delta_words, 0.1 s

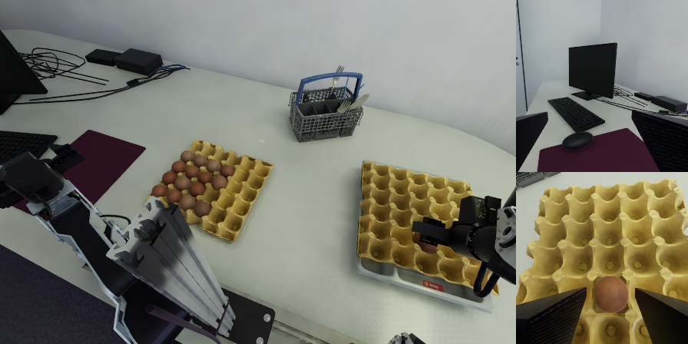R 387 489 211, 16 86 48, 95 0 -32, 50. L -514 402 353, -76 2 65, 65 -2 76, 88. Camera 627, 0 79 62, 100 0 0

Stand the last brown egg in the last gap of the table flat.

R down 16 ccw 1 close 1 L tipaway 0
